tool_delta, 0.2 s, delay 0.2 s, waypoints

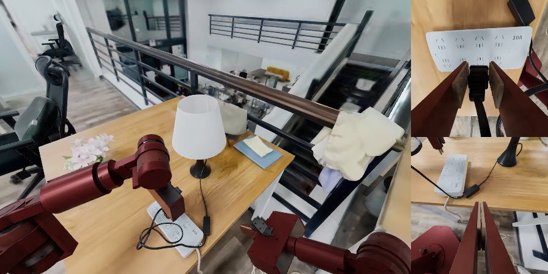R 122 522 212, -55 67 51, 68 0 73, 0. L -118 531 272, 0 100 0, 69 0 -72, 23. Base. Camera 647, 0 63 78, 100 -1 0

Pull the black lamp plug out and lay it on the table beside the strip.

R501500500500500500500 L536493515503515492477
